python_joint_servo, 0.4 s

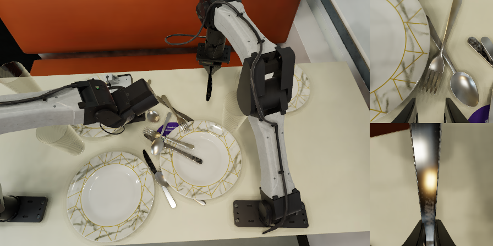R joints 19 141 135 -84 -1 26, 449 -214 81, 0 1 -100, -12 -99 -1, 11. L joints -61 115 89 -51 -31 -68, 283 35 97, 55 7 -84, 18 -98 4, 25. Camera -47 -145 688, 44 2 -90, 2 -100 -2
right.servo_j([0.329, 2.459, 2.348, -1.459, -0.011, 0.448])
right.gripper.move(0.011)
left.servo_j([-1.065, 2.002, 1.554, -0.882, -0.537, -1.189])
left.gripper.move(0.025)

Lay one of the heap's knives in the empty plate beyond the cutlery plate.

right.servo_j([0.220, 2.434, 2.282, -1.417, 0.002, 0.234])
right.gripper.move(0.000)
left.servo_j([-1.064, 2.126, 1.711, -0.954, -0.375, -1.042])
